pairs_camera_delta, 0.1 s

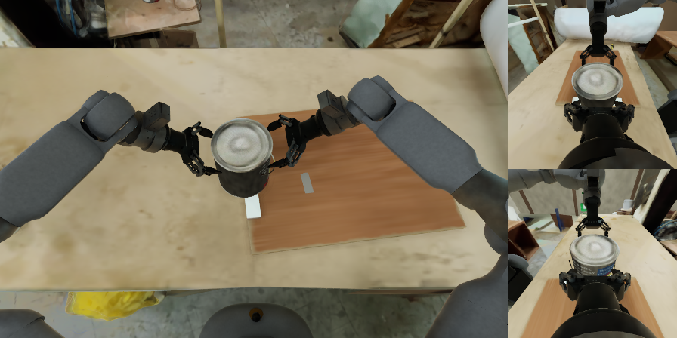R 28 -51 818, -78 33 53, -11 -91 41, 102. L -90 -37 813, 68 21 70, 14 90 -40, 102. Camera 912, 1 -42 -91

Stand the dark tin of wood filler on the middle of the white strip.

R: position x=-11 y=-1 z=-23 rotation rx=+0.6 ry=-4.5 rz=-1.2 grip=-1 | L: position x=+46 y=-7 z=-25 rotation rx=+1.4 ry=+4.8 rz=+1.1
